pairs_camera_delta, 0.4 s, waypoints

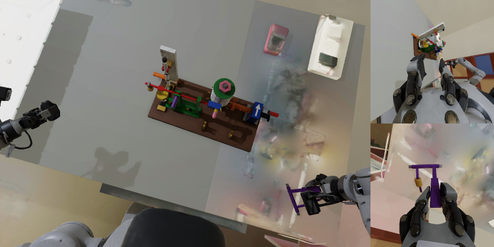R 450 234 887, -25 28 93, -29 -93 20, 22. L -395 -43 754, 80 -48 35, 44 7 -90, 32. Camera 1031, 0 -21 -98

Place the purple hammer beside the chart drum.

R: position x=-42 y=-32 z=-44 rotation rx=+5.9 ry=+4.8 rz=-6.8 grip=-22 | L: position x=+0 y=+0 z=+0
